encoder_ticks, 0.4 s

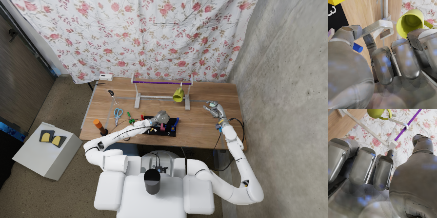R joints -113 -58 44 -126 49 -4 1, 488 -317 348, 42 86 -28, -82 49 30, 43, tips -65 -135 238, -61 -188 238, -29 -143 139, -8 -144 135, 11 -149 126. L joints 31 55 59 -123 86 -3 -11, 486 -20 136, 67 3 -75, 49 -77 41, 2, tips -57 160 215, -58 172 217, -33 154 124, -12 156 120, 8 162 113. Camera -193 -43 1420, 51 2 -86, 5 -100 0
767,1384,2544,615,2603,2004,2060,43,-65,-135,238,-61,-188,238,-29,-143,139,-8,-144,135,11,-149,126,2396,2669,2714,645,3030,2015,1921,2,-57,160,215,-58,172,217,-33,154,124,-12,156,120,8,162,113

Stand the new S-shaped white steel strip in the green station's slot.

767,1384,2544,615,2603,2004,2060,45,-65,-135,237,-61,-188,238,-29,-143,139,-8,-144,134,11,-149,126,2325,2708,2732,659,3146,1921,2013,0,-57,160,215,-58,172,217,-33,154,124,-12,156,120,8,162,113
